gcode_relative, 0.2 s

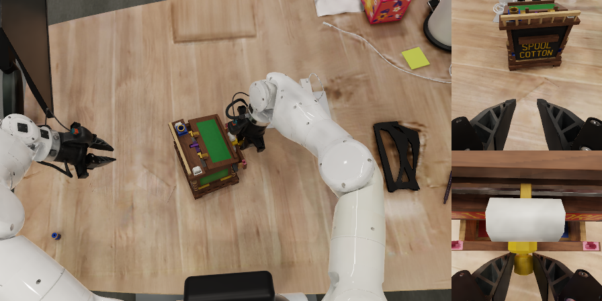R 525 -72 63, -10 30 -95, 95 31 0, 20. L 458 289 190, 13 -64 -76, -98 -20 0, 26. Camera 16 -1 1169, 40 -2 -91, -7 -100 -1

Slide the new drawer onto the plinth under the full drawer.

T1 G91 G1 X-2.6 Y6.7 Z-0.5 A-0.1 B-0.1 C0.2 S0.0
T2 G91 G1 X0.0 Y0.0 Z0.0 A0.0 B0.0 C0.0 S26.7
